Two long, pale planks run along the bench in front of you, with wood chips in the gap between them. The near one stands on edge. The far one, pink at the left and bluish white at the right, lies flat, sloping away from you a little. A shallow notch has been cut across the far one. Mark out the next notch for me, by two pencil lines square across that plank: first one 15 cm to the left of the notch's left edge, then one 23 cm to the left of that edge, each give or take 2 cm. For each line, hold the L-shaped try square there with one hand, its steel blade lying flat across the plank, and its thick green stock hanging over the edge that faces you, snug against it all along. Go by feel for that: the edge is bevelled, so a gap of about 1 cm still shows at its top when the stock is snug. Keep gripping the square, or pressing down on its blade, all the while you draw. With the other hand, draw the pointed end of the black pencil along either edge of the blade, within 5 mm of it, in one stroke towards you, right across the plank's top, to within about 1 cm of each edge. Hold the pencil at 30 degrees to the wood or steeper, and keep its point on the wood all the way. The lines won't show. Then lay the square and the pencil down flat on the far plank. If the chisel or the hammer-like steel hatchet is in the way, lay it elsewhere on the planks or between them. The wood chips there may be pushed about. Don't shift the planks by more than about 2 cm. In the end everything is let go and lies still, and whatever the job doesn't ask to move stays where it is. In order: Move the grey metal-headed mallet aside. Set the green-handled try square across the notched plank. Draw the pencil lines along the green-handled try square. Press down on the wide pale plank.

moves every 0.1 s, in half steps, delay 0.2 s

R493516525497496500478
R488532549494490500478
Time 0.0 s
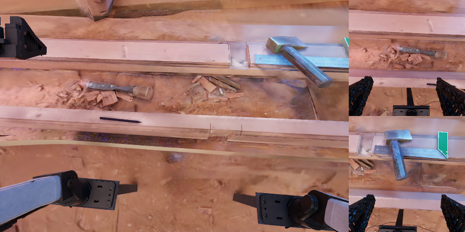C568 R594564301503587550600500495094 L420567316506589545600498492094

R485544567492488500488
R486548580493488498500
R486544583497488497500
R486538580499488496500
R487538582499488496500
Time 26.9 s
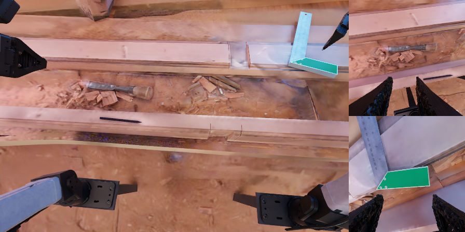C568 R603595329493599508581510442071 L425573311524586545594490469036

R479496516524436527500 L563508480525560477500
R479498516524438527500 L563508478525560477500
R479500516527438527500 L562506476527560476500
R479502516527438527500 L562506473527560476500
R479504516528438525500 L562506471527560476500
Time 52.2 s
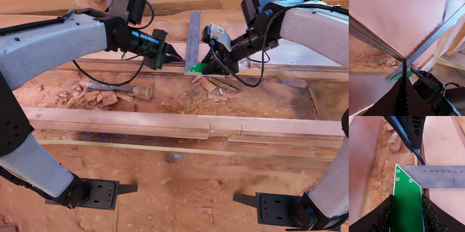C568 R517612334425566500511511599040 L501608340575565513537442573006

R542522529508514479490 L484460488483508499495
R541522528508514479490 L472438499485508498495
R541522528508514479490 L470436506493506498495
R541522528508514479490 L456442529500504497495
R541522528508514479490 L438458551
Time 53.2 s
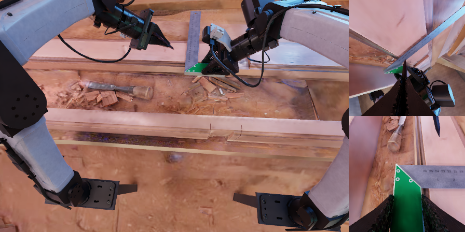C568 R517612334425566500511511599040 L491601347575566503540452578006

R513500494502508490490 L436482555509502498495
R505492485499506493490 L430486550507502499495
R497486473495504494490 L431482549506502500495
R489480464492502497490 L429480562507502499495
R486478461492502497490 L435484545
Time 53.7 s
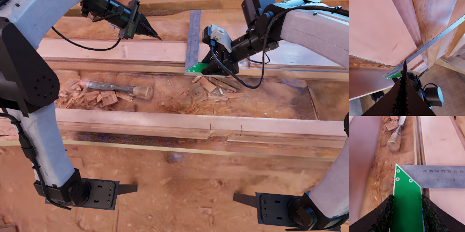C568 R517613334425566502511510599040 L482601358575566502540451577006

R463482466492502497490 L455492519
R441484470493502498490 L476496497
R416486473 L489494497
R402488475 L494496500506502497495
R399490481 L499500501506502497495
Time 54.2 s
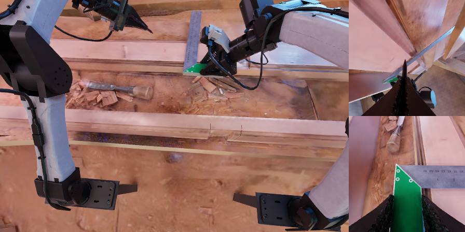C568 R514612333426567502513511599040 L474602366575566503540451578006

R405494494 L500500506509502498495
R433502504496504496490 L501496510511500498495
R459516505495504491490 L501496513513500499495
R482524513494506487490 L499492514514500498495
R492534518492504485490 L500486518517498498495
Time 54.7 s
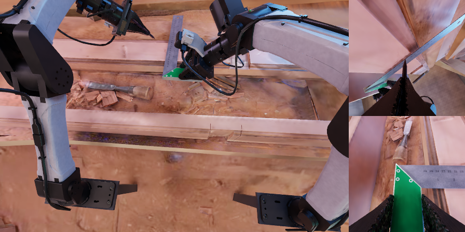C568 R499612330426568500511512599041 L475606364575566499541455579006

R493534522492504485490 L499488517514498498495
R500534521491502487490 L499486517514498498495
R502532517489502488490 L496476520517496498495
R503534516491500487490 L492476518514496498495
R509534519496504487490 L491472517514496498495
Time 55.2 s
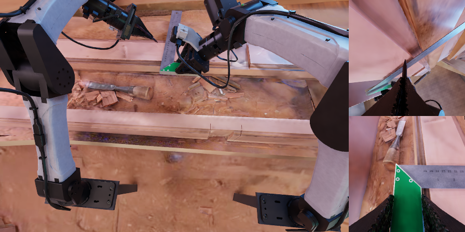C568 R497613336428569501512511599041 L477610364575566498542454578006

R513534523502506487490 L489466515516496499495
R517534528505510487490 L489466515516496499495
R523536531506512486490 L488464514514496501495
R525534534508512485490 L488464514514496501495
R529534538509514483490 L488464514514496501495
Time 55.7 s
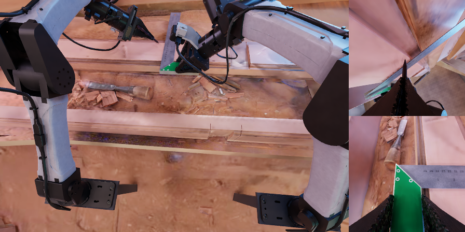C568 R497613336428569498510513599040 L478611364576565498542454578006

R531534540509514483490 L488464514514496501495
R531536540509514483490 L488464514514496501495
R529534538509514483490 L488464514514496501495
R529534538509514483490 L488466511514498501495
R531534540509514483490 L488468511511498501495
R529534538509514483490 L490474507510498502495
R531534540509514483490 L493482507507498502495
R529534538509514483490 L493484507507498502495
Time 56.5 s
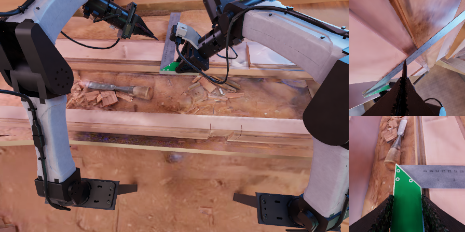C568 R497613336428569498510513599040 L478609365576565500541452577006

R529534538509514483490 L491484505507498502495
R529534538509514483490 L490484507507498502495
R531534540509514483490 L491484505507498502495
R529534538509514483490 L491484505506498500495
R529534538509514483490 L491484505506498500495
R529534538509514483490 L491484505506498500495
R531534540509514483490 L493484504506498500495
R531534540509514483490 L493484504506498500495
R529534538509514483490 L493484504
R529536538509514483490 L493484504
R529534538509514483490 L493484504
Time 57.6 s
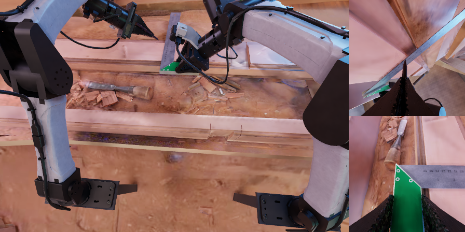C568 R497613336428569498510513599040 L478609365576565501541451577006

R529534538509514483490 L493484504
R529534538509514483490 L493484504
R529534538509514483490 L493484504
R529534538509514483490 L494486503
R529534538509514483490 L494492503
R529534538509514483490 L494500503
R531534540509514483490 L494504503
R531534540509514483490 L494506503
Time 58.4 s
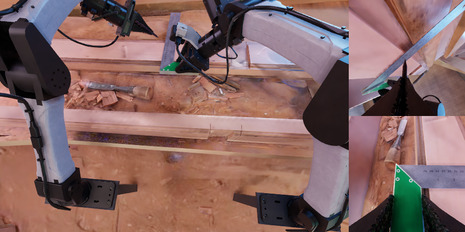C568 R497613336428569498510513599040 L478606365576565503541449576006

R529534538509514483490 L494506503
R529534538509514483490 L498508507
R531534540509514483490 L501510510
R529534538509514483490 L505512514
R529534538509514483490 L509512516
R529534538509514483490 L510516520
R529534538509514483490 L510524523
R529534538509514483490 L510538518
R529534538509514483490 L508554512493502504495
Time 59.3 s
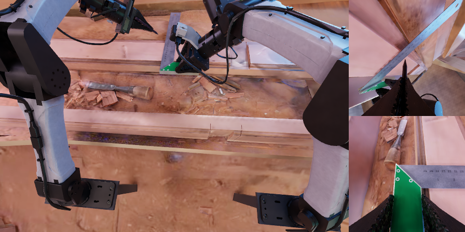C568 R497613336428569498510513599040 L478603367576564505540447575006

R529534538509514483490 L508568506490502504495
R531534540509514483490 L508572506490502504495
R529534538509514483490 L507568505490502504495
R529534538509514483490 L504570502490502504495
R531536540509514483490 L504572499490502504495
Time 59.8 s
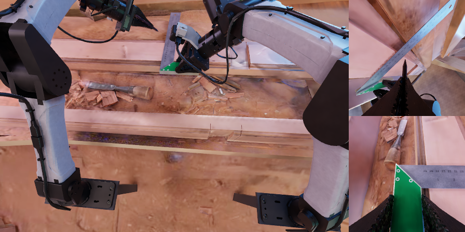C568 R497613336428569498510513599040 L478603368576564507539445574006

R529534538509514483490 L503572497490502504495
R529534538509514483490 L501564499494502503495
R531534540509514483490 L500554500
R529536538509514483490 L499548499
R531534540509514483490 L497536500
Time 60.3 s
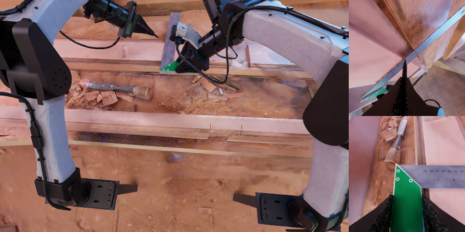C568 R497613336428569498510513599040 L478610367576565504540449576006

R529534538509514483490 L500500500500500500495
R529536538509514483490
R529534538509514483490
R529534538509514483490
R529536538509514483490 L503516500
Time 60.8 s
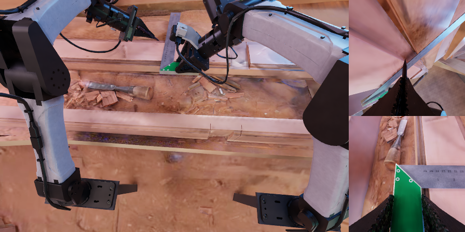C568 R497613336428569498510513599040 L478612367576564504539448576006

R529536538509514483490 L506528503
R531534540509514483490 L529532506
R529534538509514483490 L552534507
R529534538509514483490 L551528494
R529534538509514483490 L541524482
R531534540509514483490 L517524468
R531534540509514483490 L517522453
